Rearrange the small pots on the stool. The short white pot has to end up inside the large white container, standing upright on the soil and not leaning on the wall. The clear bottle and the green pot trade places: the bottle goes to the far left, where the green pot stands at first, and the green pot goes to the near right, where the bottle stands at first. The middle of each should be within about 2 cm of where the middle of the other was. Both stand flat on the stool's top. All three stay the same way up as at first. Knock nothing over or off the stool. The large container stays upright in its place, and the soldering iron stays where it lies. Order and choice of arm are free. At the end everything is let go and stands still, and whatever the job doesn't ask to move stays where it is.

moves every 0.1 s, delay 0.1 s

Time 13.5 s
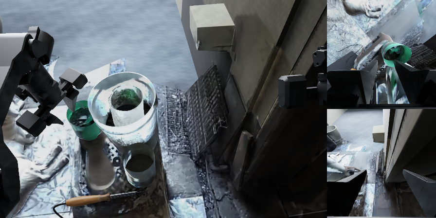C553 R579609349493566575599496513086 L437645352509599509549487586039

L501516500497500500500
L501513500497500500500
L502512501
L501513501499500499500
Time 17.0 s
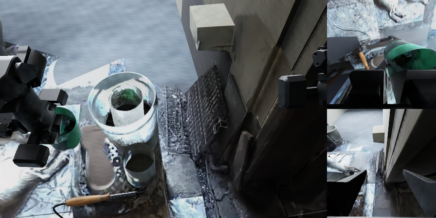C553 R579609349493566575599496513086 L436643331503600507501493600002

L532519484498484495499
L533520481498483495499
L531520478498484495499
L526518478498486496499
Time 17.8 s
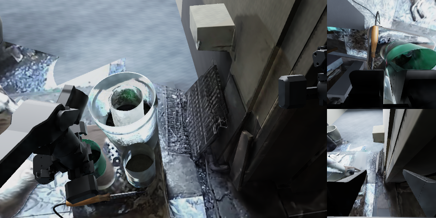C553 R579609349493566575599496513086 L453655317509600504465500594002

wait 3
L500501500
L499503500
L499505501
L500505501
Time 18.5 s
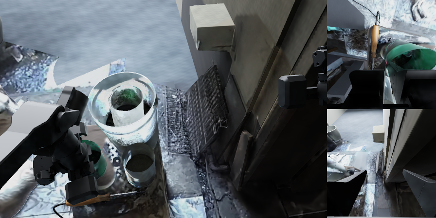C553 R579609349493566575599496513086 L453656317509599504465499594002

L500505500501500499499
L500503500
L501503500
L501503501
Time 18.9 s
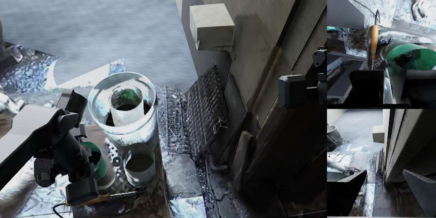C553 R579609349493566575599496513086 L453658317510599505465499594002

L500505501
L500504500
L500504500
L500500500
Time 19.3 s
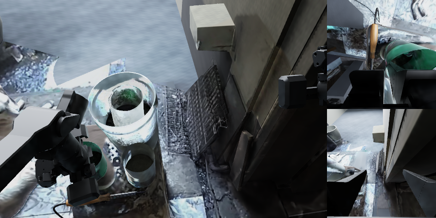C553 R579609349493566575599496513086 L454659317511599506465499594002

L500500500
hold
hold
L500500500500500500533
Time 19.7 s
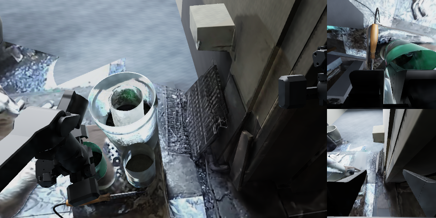C553 R579609349493566575599496513086 L454659317511599505465499594002

L500498500500500500533
L499483499501501500525
L499471496502501501500
L500459491506504503505
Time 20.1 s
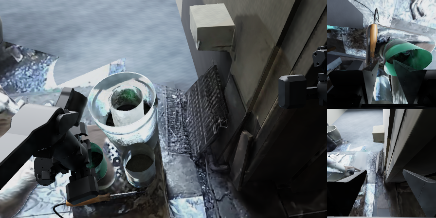C553 R579609349493566575599496513086 L454655317511599506466498594035

L501456486509507505506
L502465486511508506500
L503477488510507505500
L502490493506504503500
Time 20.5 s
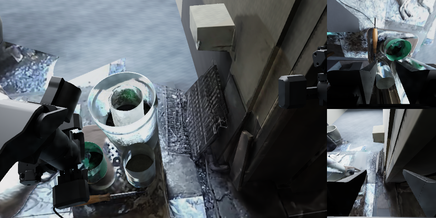C553 R579609349493566575599496513086 L454639313506598518475484595040

L500497497
hold
hold
hold
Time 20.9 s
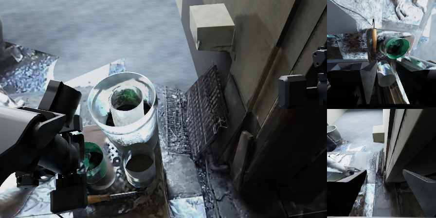C553 R579609349493566575599496513086 L454637312505598522477480595040

hold
L504501502499505503500
L517502506499518511500
L533502509499535521500
L546502509500546527500
L551501508500548528500
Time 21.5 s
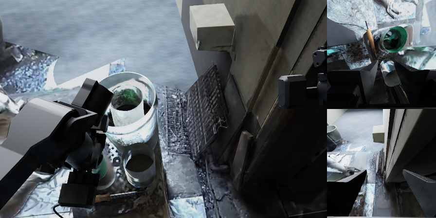C553 R579609349493566575599496513086 L464638315493597521513480597040

L548501504501542525500
L533501502501528517500
L514501501500512507500
L503500501
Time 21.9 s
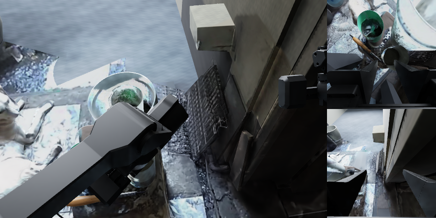C553 R579609349493566575599496513086 L482638316479593530563490577040

hold
hold
hold
L498506500
L497512501
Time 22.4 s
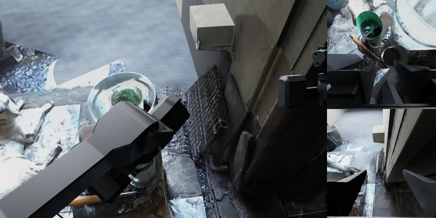C553 R579609349493566575599496513086 L482638316478593530564491576040

L496514502
L496514502
L498508501
L498509502
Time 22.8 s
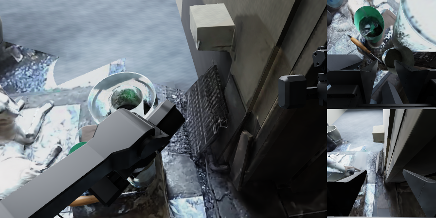C553 R579609349493566575599496513086 L480644317478593529563491577040

L498511503
L497514504
L497513504
L497511503
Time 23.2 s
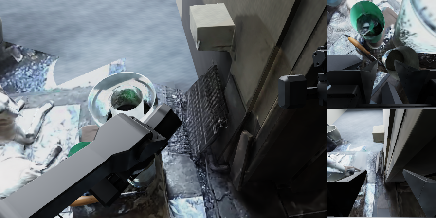C553 R579609349493566575599496513086 L479648318478593530564490577040

L498509503
L499506502501500500461
L500502500501500500461
L500500500500500500476
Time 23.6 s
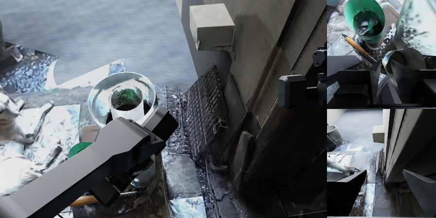C553 R579609349493566575599496513086 L478651319478593530564490577015

hold
hold
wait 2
L499485497501501500497
L497470495501502500497
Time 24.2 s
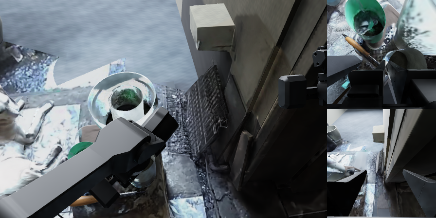C553 R579609349493566575599496513086 L478651319478593529564491577004

L489457491501508499497
L480452488502512498497
L473454487502515497497
L471458488503517497497
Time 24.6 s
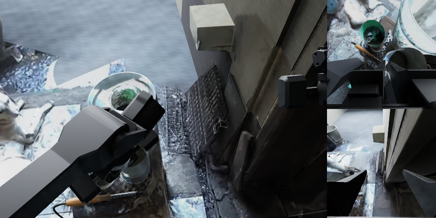C553 R579609349493566575599496513086 L473634316484593533572488568003

L467463488503519497497
L465466488503520497497
L469473490502517498497
L475479492502515498497
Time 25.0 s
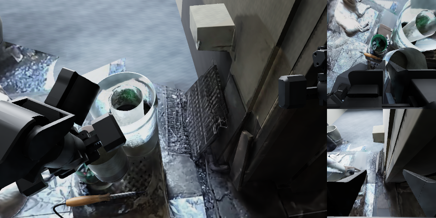C553 R579609349493566575599496513086 L461619311498592538586482548003

L487490496501508499497
L497496499
hold
hold
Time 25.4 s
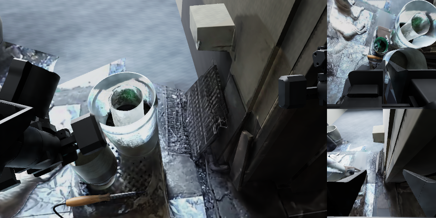C553 R579609349493566575599496513086 L457615310504592539590480538003

hold
hold
L495500507
L482499525500500502497
L463498544501500505497
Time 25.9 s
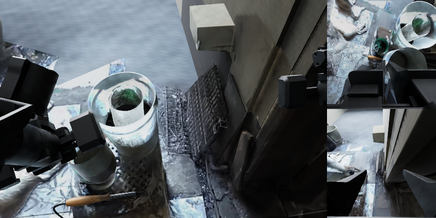C553 R579609349493566575599496513086 L455615312503592539590480539003

L445501556501500507497
L434504555501500507497
L437507544500500506497
L456505526500500504497
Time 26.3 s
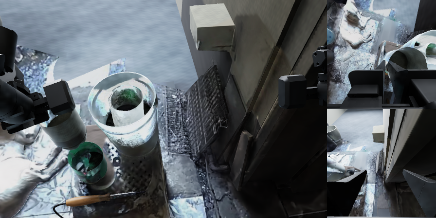C553 R579609349493566575599496513086 L433617333495592540591488539003

L481502510
L497500502
hold
hold
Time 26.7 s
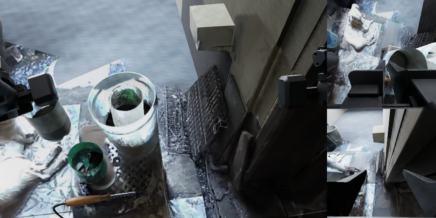C553 R579609349493566575599496513086 L426618338493592539591490539003

hold
hold
L501508509500503499497
L505527530500512498497
L510551551500522496497
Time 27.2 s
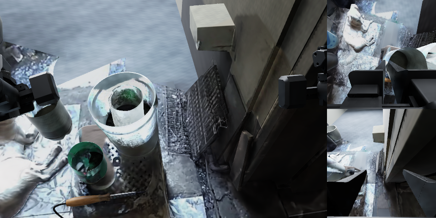C553 R579609349493566575599496513086 L426620341496592540592489536003

L514566558501527495497
L514565551502525496497
L510546532502517497497
L504520513501507499497
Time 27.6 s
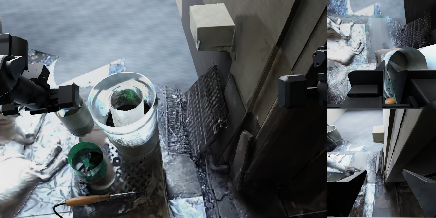C553 R579609349493566575599496513086 L433645360515591539598482505003

L501503503
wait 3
L500501500
L500503500
L501505499500501499497
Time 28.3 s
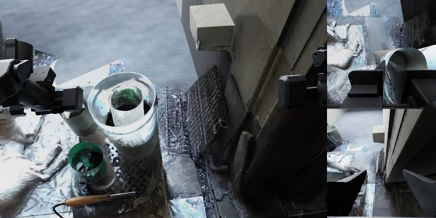C553 R579609349493566575599496513086 L434648361517590539598481501003

L501505500
L500504500
L500505500
L500506500
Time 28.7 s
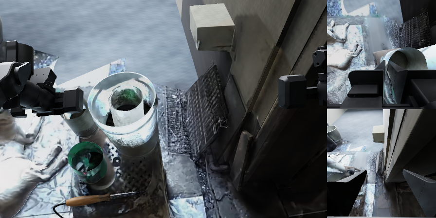C553 R579609349493566575599496513086 L434649361518590539598480500003

L501506500
L500505500
L500505499
L500505500
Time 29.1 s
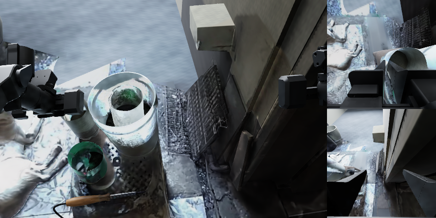C553 R579609349493566575599496513086 L434651361518590539598480500003

L500505500
L501505500
L500506499
L500507499
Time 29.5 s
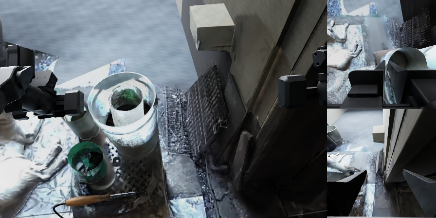C553 R579609349493566575599496513086 L434652362518590540598480500003

L500500500
L500500500500500500497
hold
L500503499
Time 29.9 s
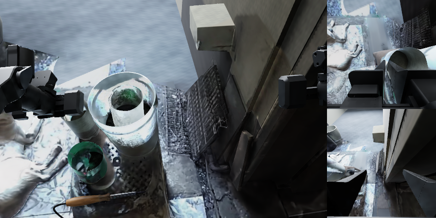C553 R579609349493566575599496513086 L433652362518590540598480500003

L501501500499500500531
L500499499499500500531
L499486496500500500525
L498474493
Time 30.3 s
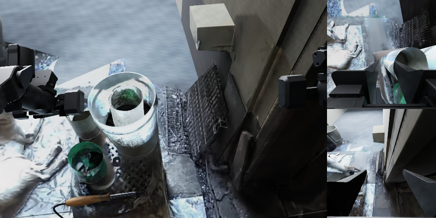C553 R579609349493566575599496513086 L434651362518590540598480500033

L497457489502499500505
L496448486502498500506
L496446486504497500500
L497449486506496500500
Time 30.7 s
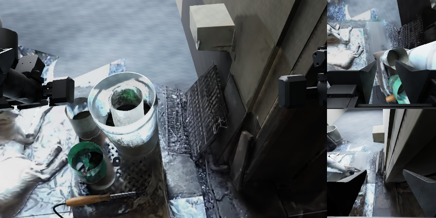C553 R579609349493566575599496513086 L432633358517589543598480501041

L498453486510493499500
L498453487513491499500
L499466490515490499500
L500477493515489499500
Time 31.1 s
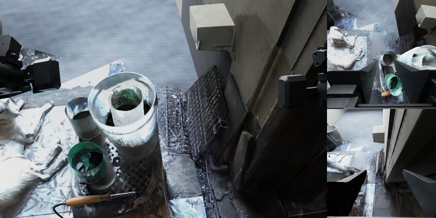C553 R579609349493566575599496513086 L431613354513580558597478508041

L500489496513490499500
L501493497512491499500
L501499498507495499500
hold
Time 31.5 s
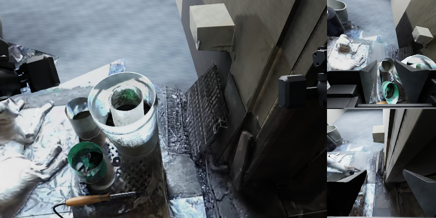C553 R579609349493566575599496513086 L430607352506568573595475516041

hold
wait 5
L504505497498499499500
L515520488492496498500
L528539474486492497500
